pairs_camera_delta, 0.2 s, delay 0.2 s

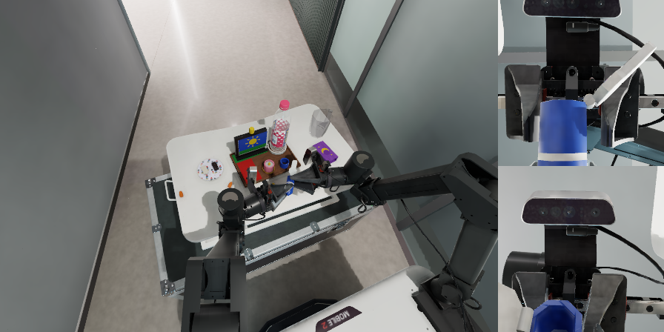R 130 45 641, -99 9 -9, -2 55 84, 35. L 114 66 630, 90 -36 24, 0 -56 -83, 22. Camera 709, 0 -56 -83

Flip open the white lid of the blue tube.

R: position x=-8 y=+1 z=+1 rotation rx=-0.4 ry=+0.5 rz=+0.2 grip=+1 | L: position x=+0 y=+0 z=+0 rotation rx=-0.1 ry=+0.0 rz=+0.0 grip=-22
